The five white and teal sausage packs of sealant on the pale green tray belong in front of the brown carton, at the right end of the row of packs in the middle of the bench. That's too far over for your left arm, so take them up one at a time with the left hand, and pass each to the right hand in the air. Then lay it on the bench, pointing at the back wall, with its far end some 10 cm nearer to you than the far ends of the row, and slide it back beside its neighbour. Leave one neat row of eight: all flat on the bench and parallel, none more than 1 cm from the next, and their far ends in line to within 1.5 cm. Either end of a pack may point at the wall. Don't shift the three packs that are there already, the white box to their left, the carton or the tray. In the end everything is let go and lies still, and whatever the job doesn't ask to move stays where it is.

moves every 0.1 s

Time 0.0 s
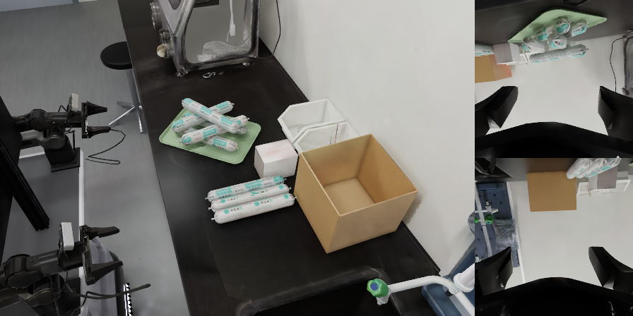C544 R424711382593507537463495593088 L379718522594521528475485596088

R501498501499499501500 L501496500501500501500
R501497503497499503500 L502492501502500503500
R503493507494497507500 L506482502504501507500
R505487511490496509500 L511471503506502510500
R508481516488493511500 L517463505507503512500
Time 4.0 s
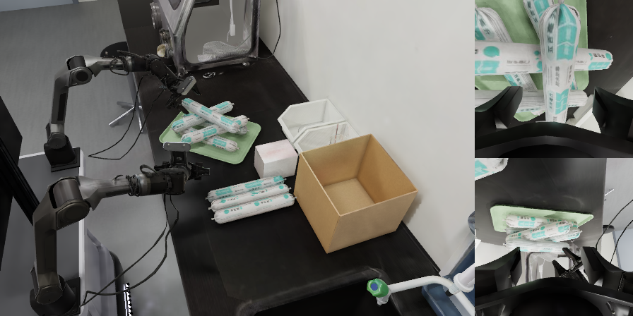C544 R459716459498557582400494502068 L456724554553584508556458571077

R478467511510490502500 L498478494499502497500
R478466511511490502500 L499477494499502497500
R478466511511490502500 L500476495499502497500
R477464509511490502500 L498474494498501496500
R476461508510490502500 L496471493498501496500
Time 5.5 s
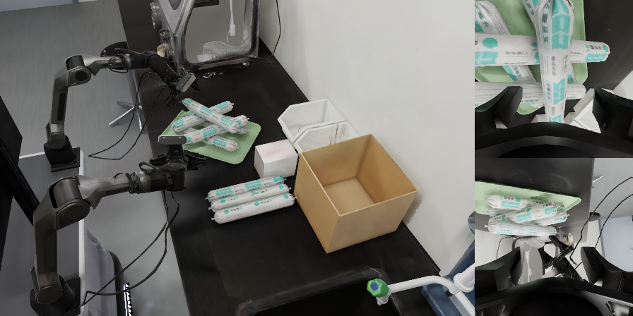C544 R455708463490548587401493493068 L456719553555583506557458570077

R499503500
R499503499
R499503499
R499503499
R500502500
hold
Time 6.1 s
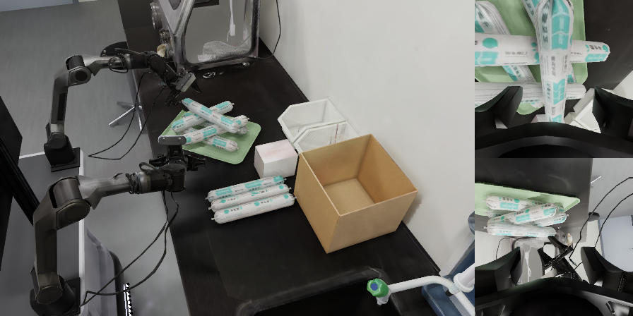C544 R454708463490548587401492492068 L456719553555583506557458570077

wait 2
L504502501
L507504502500499499500
L515512503501499498500
L522521504
L526528504
L527531502
L524528500
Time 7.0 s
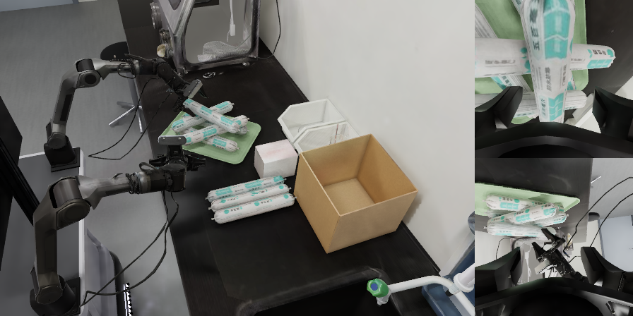C544 R454708463490548587401492492068 L463729555555583507557457570077

L520524499
L516518498500500499500
L513513498
L510507498499500499500
L508503498
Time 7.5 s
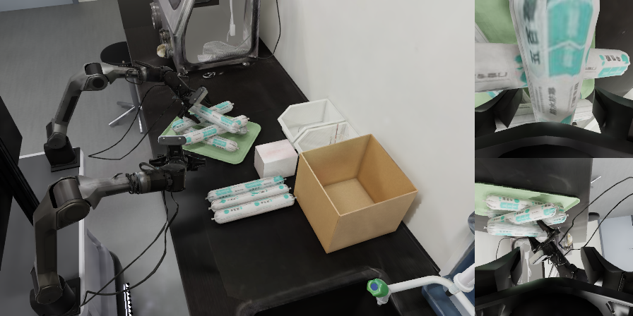C544 R454708463490548587401492492068 L467736555554584506557458571077

L506500498500500499460
L505499498500500500460
L504498498500500500467
L504499497500500500484
L503498497501500499487
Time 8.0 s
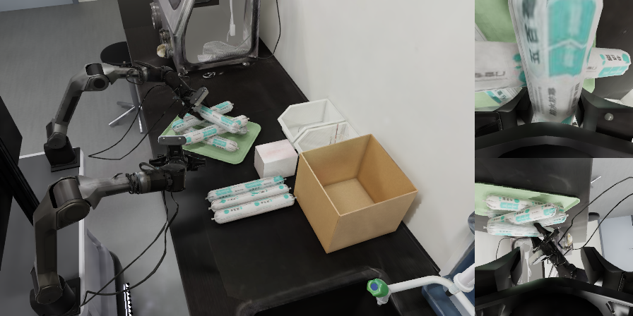C544 R454708463490548587401492492068 L467737555554584506557458571039

L502497498500500500488
L500491497500500500489
L499485496500501500489
L494472495
L490460494
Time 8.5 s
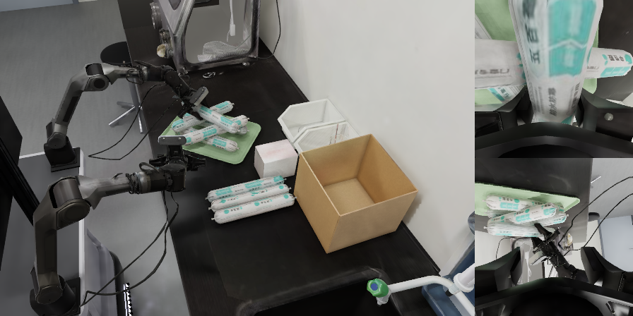C544 R454708463490548587401492492068 L466736554552585504558461572039

L488450491503502497490
L490440489506504494490
L498438483510507489490
L504440477513511485490
L507449469515515485490
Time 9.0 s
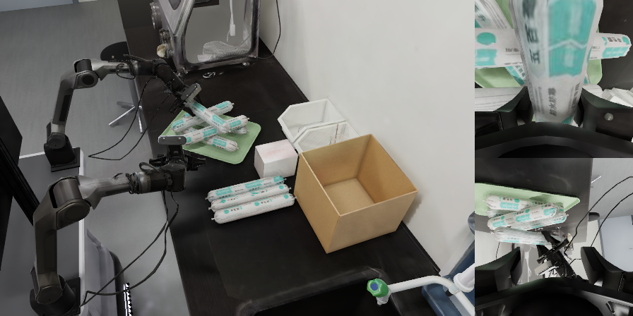C544 R454708463490548587401493492068 L460726547551586504566458562039

L508457464517517485490
L508461462517518485490
L507461462517519484490
L507460464517518483490
L507459465517518482490
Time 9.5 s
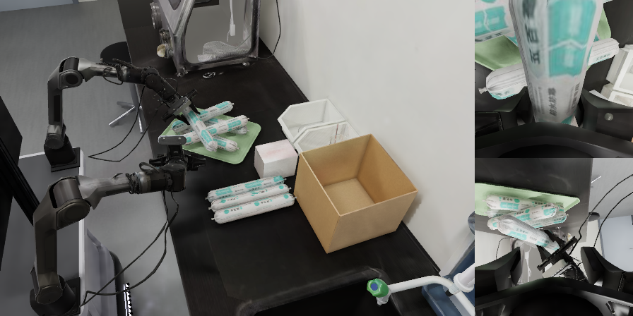C544 R454708463490548587401493492068 L459723530558581503577444532039

L507460465517518482490
L506460464516518482490
L506461464516518482490
L505461463515517481490
L505461463515517481490
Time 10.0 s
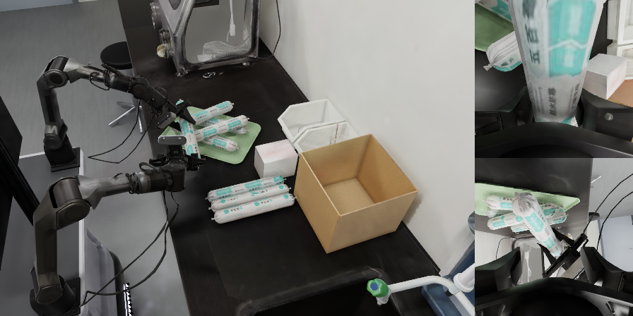C544 R454708463490548587401493492068 L456721513566576499575434498039

L505461463515517480490
L505461465514517480490
L506462468512515480490
L507463476509512482490
L508464480507509483490
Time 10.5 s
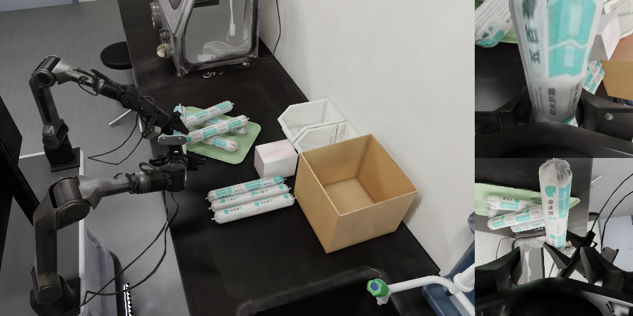C544 R454708463490548587401493492068 L452719500571570494565431469039

L509464483505507484490
L509465485503506484490
L510465487503505484490
L511466489502504485490
L512466493500502486490
